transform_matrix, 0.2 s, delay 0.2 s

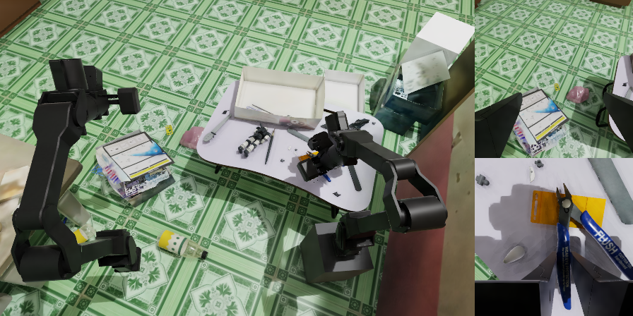R 245 -284 30, 23 9 -97, 35 -94 0, 12. L 357 306 289, 77 -3 -64, -2 -100 1, 86. Camera -177 6 873, 49 -3 -87, -7 -100 -1
right matrix: 0.907 0.352 0.231 0.245 0.342 -0.936 0.086 -0.284 0.246 0.001 -0.969 0.030; gripper: 0.012
left matrix: 0.641 -0.025 0.767 0.357 -0.007 -1.000 -0.027 0.306 0.767 0.012 -0.641 0.289; gripper: 0.086

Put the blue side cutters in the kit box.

right matrix: 0.908 0.350 0.232 0.237 0.339 -0.937 0.085 -0.282 0.247 0.002 -0.969 0.056; gripper: 0.002
